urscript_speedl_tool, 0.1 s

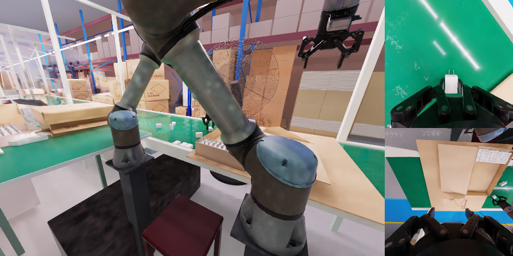R 460 -43 554, 26 88 39, -84 1 55, 87. L 139 362 1071, -1 100 0, 96 1 27, 41. Camera 380, 0 32 95, 100 1 0

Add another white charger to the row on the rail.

speedl(in_tool([0.000, 0.000, 0.000, 0.00, 0.00, 0.00]), a=5) # right
rq_move(0) # right
speedl(in_tool([0.000, 0.004, -0.018, 0.00, 0.00, 0.00]), a=5) # left
rq_move(253) # left
